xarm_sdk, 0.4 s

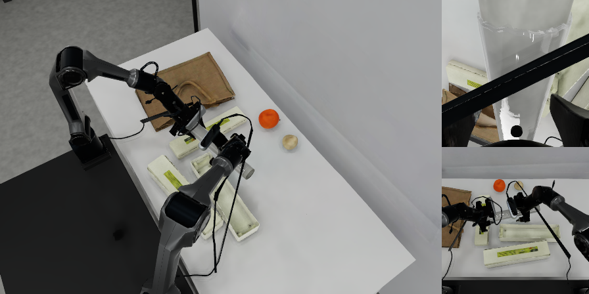R 385 0 180, 13 46 -88, -93 -27 -27, 81. L 348 128 181, 35 -39 -85, 93 26 26, 43. Camera 85 -472 1157, 26 44 -86, 86 -52 0
right.set_servo_cartesian([385.3, 0.3, 179.9, -163.0, 22.8, -67.2])
right.set_gripper_position(689)
left.set_servo_cartesian([348.1, 128.2, 181.3, 163.1, 26.8, 97.7])
left.set_gripper_position(369)

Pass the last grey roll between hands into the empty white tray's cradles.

right.set_servo_cartesian([382.0, 2.9, 187.3, -163.6, 21.8, -68.6])
right.set_gripper_position(678)
left.set_servo_cartesian([348.6, 127.9, 181.8, 162.8, 26.8, 97.4])
left.set_gripper_position(0)
